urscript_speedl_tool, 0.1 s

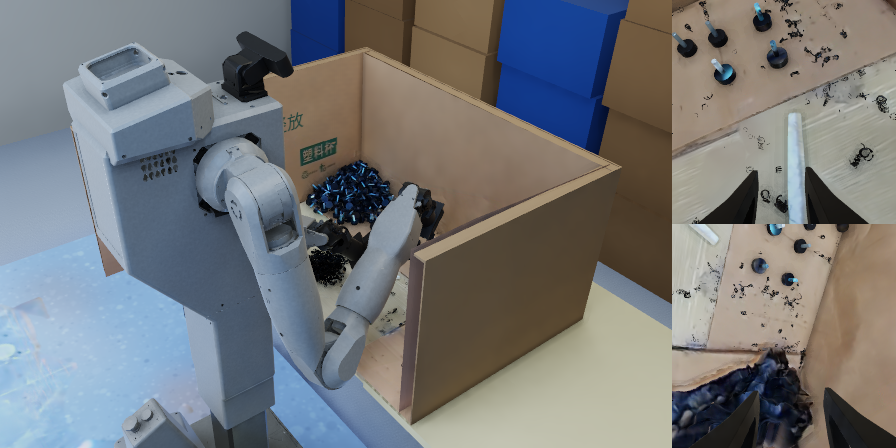R 250 1072 1539, 29 80 52, 44 -59 67, 40. L 116 1239 1615, 68 67 30, 25 18 -95, 29. Camera 1305, 0 56 83, 100 0 0

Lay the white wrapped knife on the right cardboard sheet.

speedl(in_tool([0.000, 0.000, 0.000, 0.00, 0.00, 0.00]), a=5) # right
rq_move(141) # right
speedl(in_tool([-0.037, 0.021, -0.028, 0.01, -0.05, -0.03]), a=5) # left
rq_move(170) # left
